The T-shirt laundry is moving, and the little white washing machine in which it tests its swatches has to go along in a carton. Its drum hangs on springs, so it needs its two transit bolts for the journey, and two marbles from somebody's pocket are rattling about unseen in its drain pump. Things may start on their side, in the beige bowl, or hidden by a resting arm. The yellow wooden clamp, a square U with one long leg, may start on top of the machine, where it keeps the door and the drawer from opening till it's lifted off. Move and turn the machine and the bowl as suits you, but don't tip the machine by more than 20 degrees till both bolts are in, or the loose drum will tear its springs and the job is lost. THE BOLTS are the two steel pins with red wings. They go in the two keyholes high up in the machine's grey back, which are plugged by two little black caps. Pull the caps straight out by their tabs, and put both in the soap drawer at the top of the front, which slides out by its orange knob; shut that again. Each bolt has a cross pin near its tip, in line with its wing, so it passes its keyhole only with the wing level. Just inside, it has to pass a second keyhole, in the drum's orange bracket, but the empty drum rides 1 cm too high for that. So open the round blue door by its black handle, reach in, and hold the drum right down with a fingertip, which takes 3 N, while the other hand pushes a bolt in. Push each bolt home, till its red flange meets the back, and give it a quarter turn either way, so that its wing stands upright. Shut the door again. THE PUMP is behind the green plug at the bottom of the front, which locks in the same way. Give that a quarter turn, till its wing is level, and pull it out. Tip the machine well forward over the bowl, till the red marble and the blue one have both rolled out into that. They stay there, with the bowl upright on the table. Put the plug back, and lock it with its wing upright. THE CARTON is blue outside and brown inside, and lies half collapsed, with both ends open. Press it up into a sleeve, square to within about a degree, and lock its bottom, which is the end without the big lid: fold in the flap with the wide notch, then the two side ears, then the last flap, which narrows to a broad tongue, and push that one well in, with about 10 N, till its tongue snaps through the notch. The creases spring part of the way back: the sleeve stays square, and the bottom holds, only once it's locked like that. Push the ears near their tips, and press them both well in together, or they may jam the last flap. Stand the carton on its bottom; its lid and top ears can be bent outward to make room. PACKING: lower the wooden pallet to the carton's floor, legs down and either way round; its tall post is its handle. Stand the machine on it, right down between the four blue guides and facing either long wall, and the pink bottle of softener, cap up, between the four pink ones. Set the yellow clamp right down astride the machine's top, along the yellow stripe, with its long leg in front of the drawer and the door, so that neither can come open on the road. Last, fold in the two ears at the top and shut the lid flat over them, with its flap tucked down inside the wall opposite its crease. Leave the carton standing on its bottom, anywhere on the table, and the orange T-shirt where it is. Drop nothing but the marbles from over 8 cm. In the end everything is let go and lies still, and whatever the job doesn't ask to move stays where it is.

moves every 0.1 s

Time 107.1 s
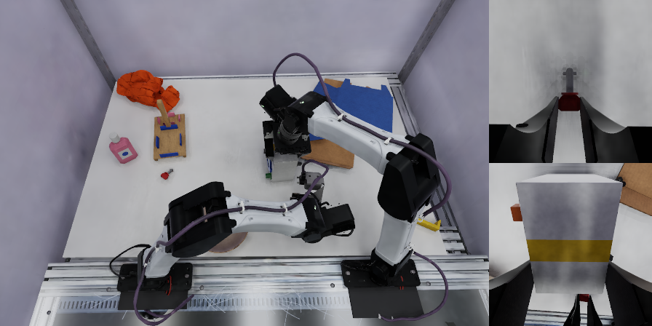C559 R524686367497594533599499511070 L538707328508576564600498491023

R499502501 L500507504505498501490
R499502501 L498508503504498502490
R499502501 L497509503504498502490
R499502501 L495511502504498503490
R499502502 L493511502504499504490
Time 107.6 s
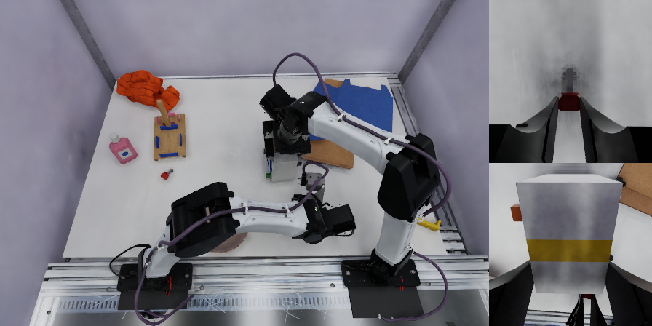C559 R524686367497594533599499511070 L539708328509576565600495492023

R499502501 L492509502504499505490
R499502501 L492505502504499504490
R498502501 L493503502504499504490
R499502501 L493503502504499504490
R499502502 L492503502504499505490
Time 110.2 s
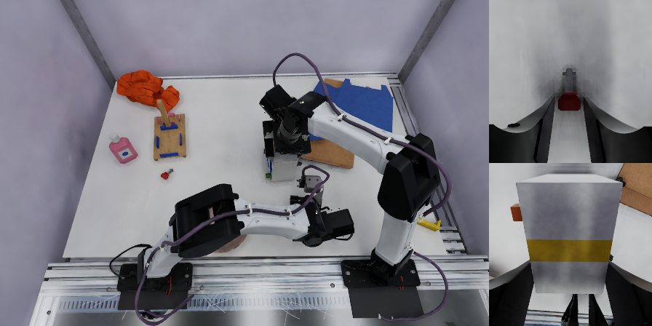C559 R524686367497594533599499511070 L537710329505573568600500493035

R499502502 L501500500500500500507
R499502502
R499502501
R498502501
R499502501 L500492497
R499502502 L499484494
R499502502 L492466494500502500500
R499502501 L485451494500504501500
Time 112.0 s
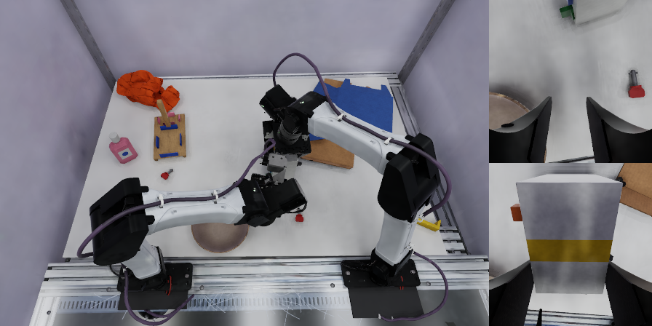C559 R524686367498594533599499511070 L509692335512574567598501480039

R499502501 L468495511499509499500
R498502501 L472493510500510498500
R499502501 L473495510500511498500
R499502501 L463500512499511499500
R499502502 L470499510499509499500
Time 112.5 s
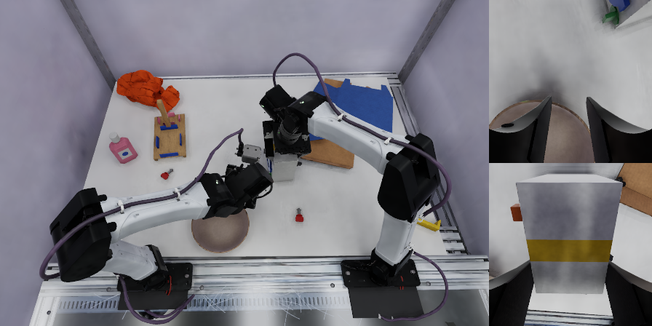C559 R524686367498594533599499511070 L494690341515574566597501477039

R499502501 L474497510500511498500
R499502501 L474499509500513498500
R499502501 L465502510500513499500
R499502501 L472500509501511499500
R499502501 L476498508501513498500
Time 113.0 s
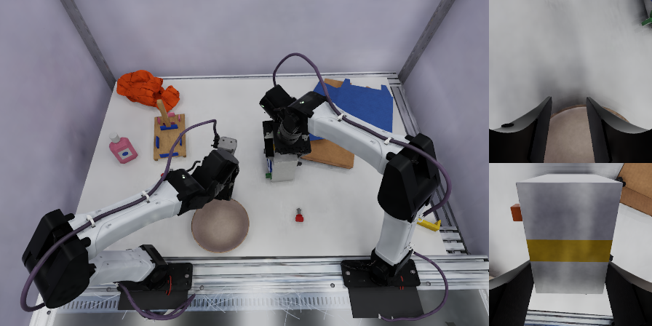C559 R524686367498594533599499511070 L480690346518574565596501473039

R499502501 L476499509501514498500
R499502501 L467502511500514499500
R499502501 L475501509501512499500
R499502501 L478500508502514498500
R499502501 L478501508502516498500
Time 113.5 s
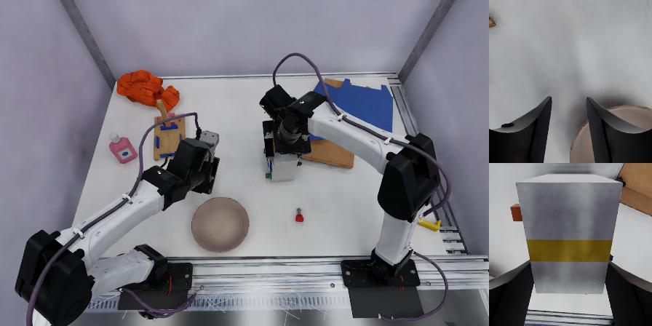C559 R524686367498594533599499511070 L467690351521575562595501467039

R499502501 L469502511502516497500
R499502501 L477500509503513498500
R499502501 L481501508503516497500
R499502501 L481502508503517497500
R499502501 L472503511503517497500
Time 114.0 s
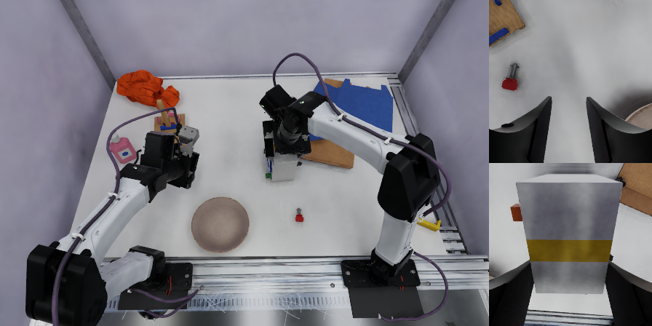C559 R524686367498594533599499511070 L452690355524575561593500463039

R499502501 L479503509502514498500
R499502501 L483505510502517498500
R499502501 L482503512503518497500
R499502501 L476502516504517496500
R499502501 L480499515505514497500
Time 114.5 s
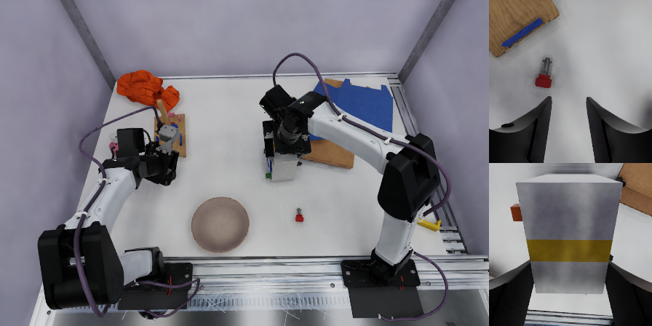C559 R524686367498594533599499511070 L438695359527577557591499458039

R499502501 L490502512506516497500
R499502501 L497504509506516497500
R499502501 L497506509506514496500
R499502502 L496505510506511496500
R499502501 L499501511507511496500
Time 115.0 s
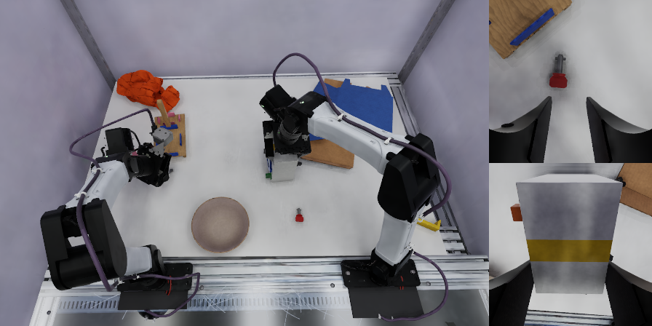C559 R524686367498594533599499511070 L432700360532578553587498450039

R499502501 L501499511508510497500
R499502501 L501498511508509497500
R499502501 L501497512508508497500
R499502501 L500498511507508496500
R499502501 L500499510506507496500
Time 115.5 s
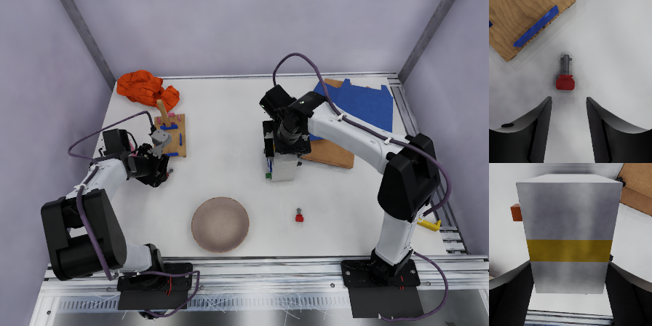C559 R524686367498594533599499511070 L430703361534578552585499447039

R499502501 L502496509506507496500
R499502501 L504493509507506496500
R499502501 L506491509507506496500
R499502501 L506491509507506496500
R499502501 L506491508507505496500
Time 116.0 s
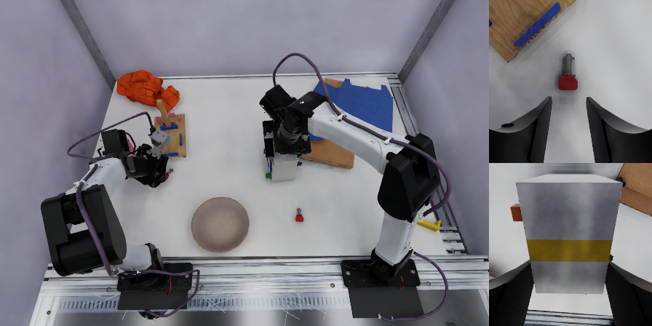C559 R524686367498594533599499511070 L429703361535578552584499445039

R499502501 L506491508507505496500
R499502501 L506492507506504496500
R499502501 L505494505504504497500
R499502501 L504495503503502498500
R499502502 L502497501
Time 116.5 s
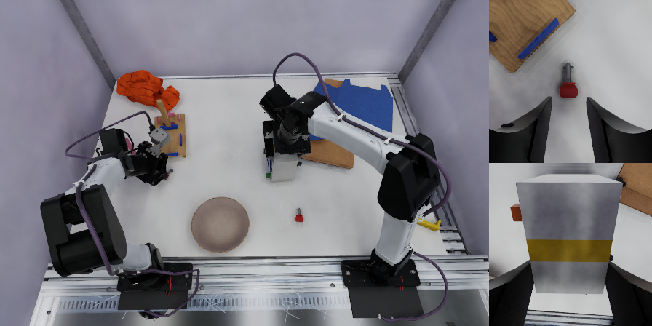C559 R524686367498594533599499511070 L431701363540574555581499442039

R499502501
R499502501
R499502501
R499502501
R499502501
R499502501
R499502501 L497502505502498501500
R499502501 L493504511505497503500
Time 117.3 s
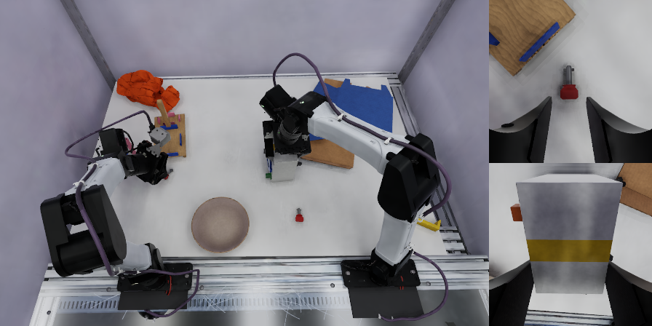C559 R524686367498594533599499511070 L431701364540572556581501441039

R499502501 L495512511505497502500
R499502501 L497520508502497502500
R499502501 L499526502499497501500
R499502501 L500526498495497500500
R499502501 L501523495494497500500
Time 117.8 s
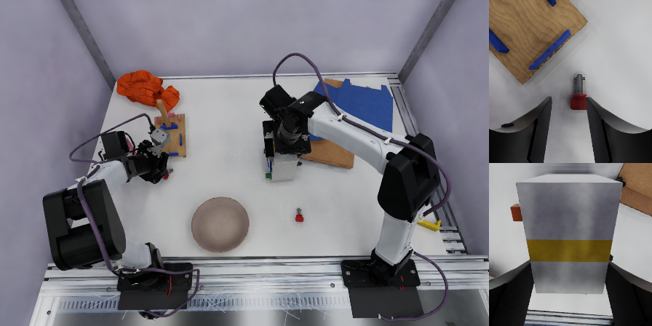C559 R524686367498594533599499511070 L430704368538570561582505442039

R499502501 L502520493493497499500
R499502501 L502521491493497499500
R499502501 L503522488492498499500
R499502501 L503523487491498499500
R499502501 L503520489492498499500
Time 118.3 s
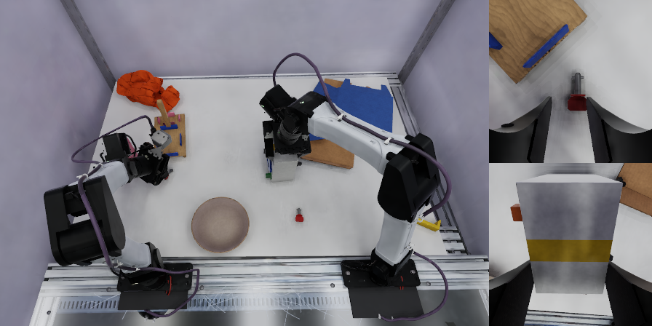C559 R524686367498594533599499511070 L430706367539571559582503443039

R499502501 L502517490493498500500
R499502501 L502516491493498500500
R499502501 L502515491494498500500
R499502501 L502515492494498500500
R499502502 L502515492494498500500
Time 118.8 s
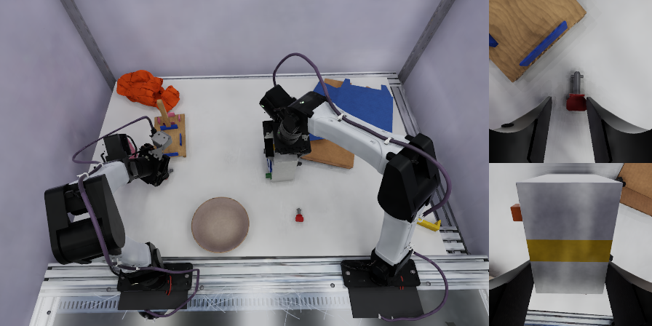C559 R524686367498594533599499511070 L430708366539572558582502443039

R499502501 L502513493494498500500
R499502501 L501508495496499500500
R499502501 L500503498
R499502502
R499502501
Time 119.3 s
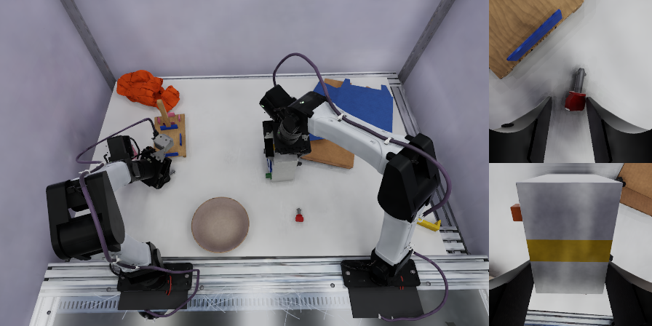C559 R524686367498594533599499511070 L430710365538574556583500444039

R499502501
R499502501
R499502501
R499502501 L500500499500500500461
R499502501 L500500499500500500461
R499502501 L500500499500500500473
R499502501 L500500499500500500478
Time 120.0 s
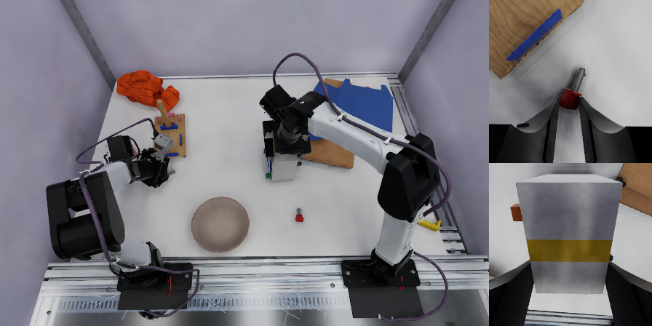C559 R524686367498594533599499511070 L430711365538574556583500444022

R499502501 L500500499500500500478
R499502501 L501500499500500500478
R499502501
R499502501
R499502501
R499502501
R499502501
R499502501
R499502501
R499502501
R499502501
R499502501
R499502501
R499502501
R499502501
R499502501 L505489495497494499490
R499502501 L511479490494487497490
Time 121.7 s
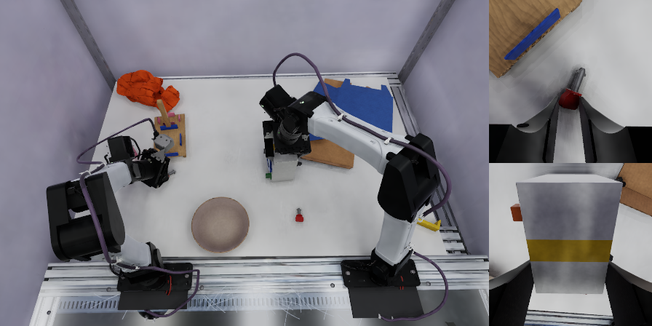C559 R524686367498594533599499511070 L432710363537575555584498446022

R499502501 L525470488496482498490
R499502501 L535464493501479500490
R499502501 L540471495503479501490
R499502501 L538479497502478500490
R499502501 L528487501502478500490
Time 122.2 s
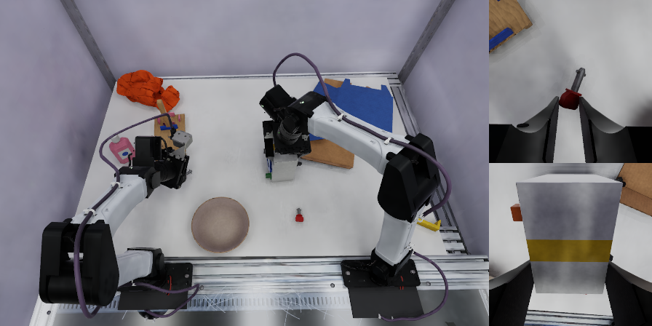C559 R524686367498594533599499511070 L449700358529576559591498458022

R499502501 L527491503502478499490
R499502501 L530491504504479499490
R499502501 L533490506506480499490
R499502501 L535489507507480498490
R499502501 L536488508508479498490
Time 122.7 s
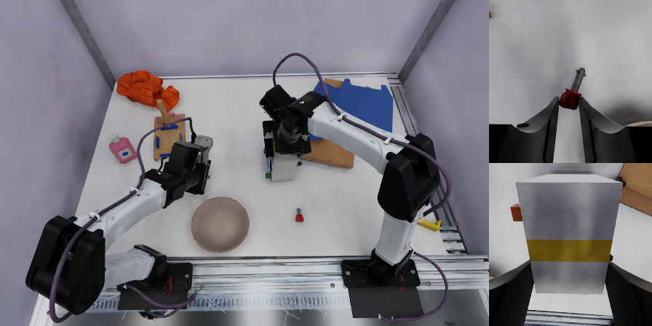C559 R524686367498594533599499511070 L464701353519578560596499471022

R499502501 L537488509508479497490
R499502501 L539486508508479497490
R499502501 L540484507508479497490
R499502501 L538485504507479497490
R499502501 L537487500506479498490
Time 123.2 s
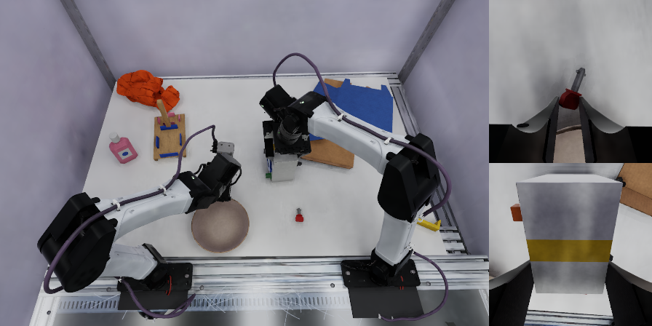C559 R524686367498594533599499511070 L480701347510577563599500485022

R499502501 L536489497505479498490
R499502501 L535489495505480498490
R499502501 L534491491506477499490
R499502501 L532494485505474499490
R499502501 L525495487504475500490
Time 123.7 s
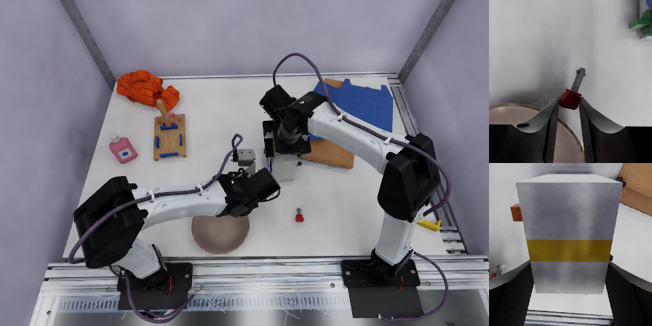C559 R524686367498594533599499511070 L496700340498576564600500503022

R499502501 L522498484504474501490
R499502501 L520498483504474501490
R499502501 L517498486505477502490
R499502501 L523499487506482501490
R499502501 L525500490506486501490
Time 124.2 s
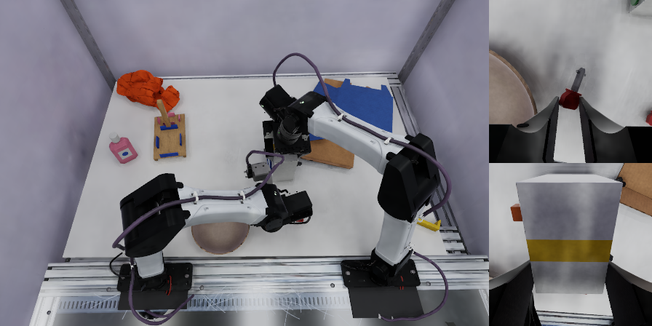C559 R524686367498594533599499511070 L507702331484577561597501524022

R499502501 L528499493506490501490
R499502501 L532500495506495500490
R499502501 L530500497506498500490
R499502501 L526499501506500500490
R499502501 L522502505506501500490
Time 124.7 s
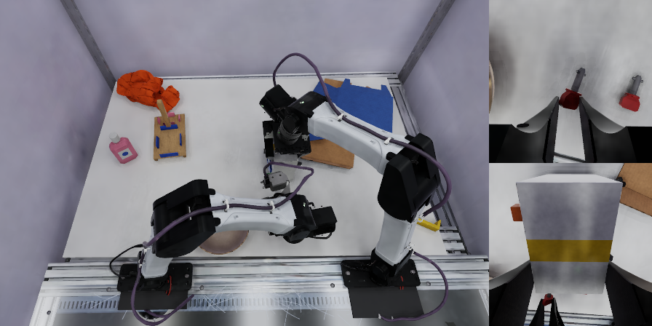C559 R524686367498594533599499511070 L518704326483577562596499528022

R499502501 L518505508505502500490
R499502501 L513504510505502500490
R498502501 L512505511505502499490
R498502501 L512505511505501498490
R499502501 L510507511505501499490
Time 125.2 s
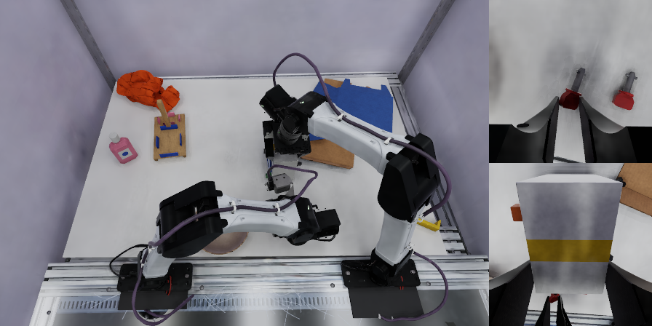C559 R524686367498594533599499511070 L521706325484577562596498527022

R499502501 L508510510505501500490
R499502502 L505510510505501501490
R499502501 L501510509505501503490
R499502501 L498509508504501504490
R499502501 L498508508504501504490
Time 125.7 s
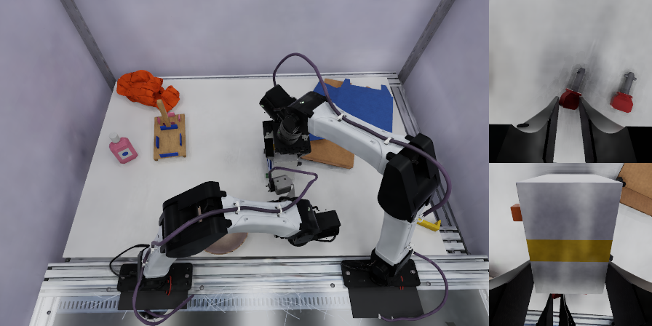C559 R524686367498594533599499511070 L522709326485577562596497527022

R499502501 L498507508504501504490
R499502501 L499505509505501503490
R499502501 L500504509505501503490
R499502501 L500503509505501503490
R499502501 L501503509505501503490
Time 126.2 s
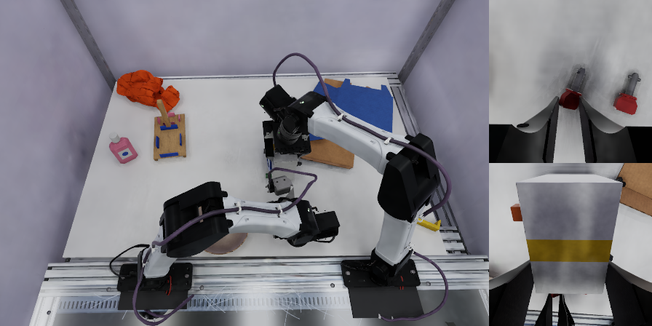C559 R524686367498594533599499511070 L521710326484577562596498527022

R499502501 L501502509505501503490
R499502501 L501502508504501502490
R499502501 L502499506503501501490
R499502501 L503498503
R499502501 L503498502
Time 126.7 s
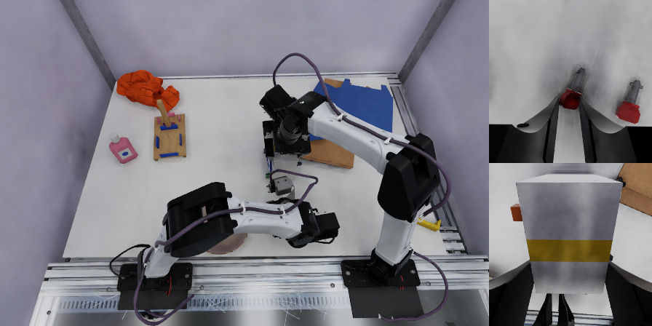C559 R524686367498594533599499511070 L521711327482574565596500527022

R499502501 L503498501
R499502501 L503498500
R499502501 L502498500
R499502501
R499502501
R499502501
R499502501 L501499499499500499514
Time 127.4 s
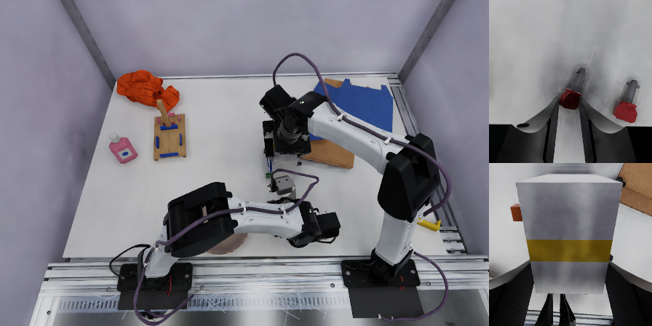C559 R524686367498594533599499511070 L521710328483573566597500526022

R499502501 L500499499499500499509
R499502501 L500500499499500499508
R499502501
R499502501
R499502501
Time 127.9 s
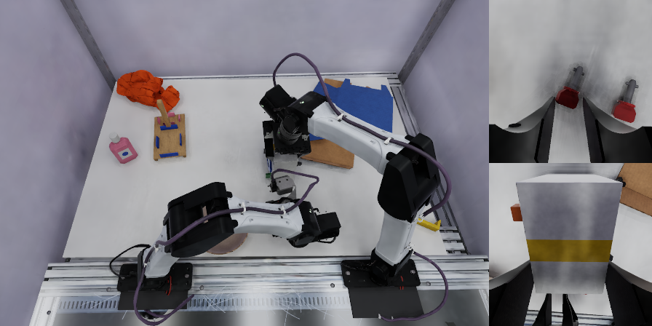C559 R524686367498594533599499511070 L522710328483573566597499526031

R499502501 L499500498499500500509
R499502501 L499500498499500500509
R499502501 L499500498499500500507
R499502501
R499502501
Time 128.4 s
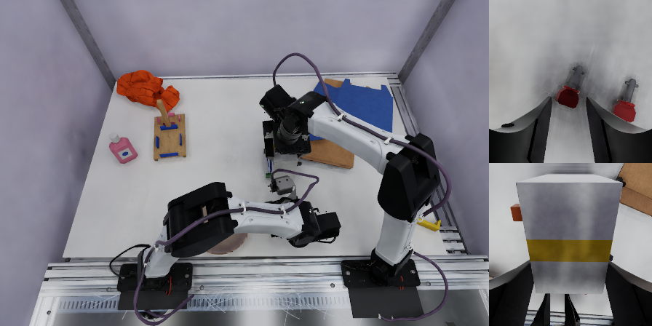C559 R524686367498594533599499511070 L522710327483574565597499526039

R499502501
R499502501 L498492497
R499502501 L497486495500500501500
R499502501 L497473497502508502500
R499502501 L498461501504516501500
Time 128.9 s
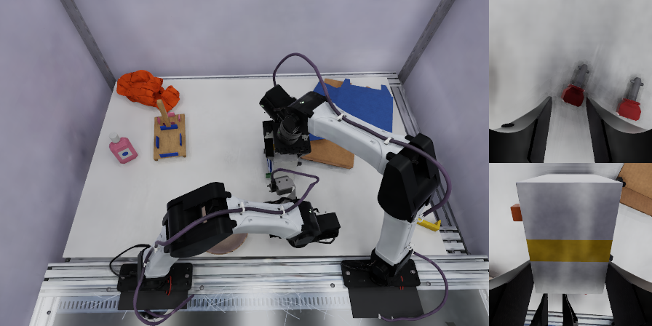C559 R524686367498594533599499511070 L521709327483574565597501523039

R499502501 L493458507507518496500
R498502501 L484462514510516492500
R499502501 L480470521512518491500
R499502501 L484475526513520491500
R499502501 L489474531514523491500
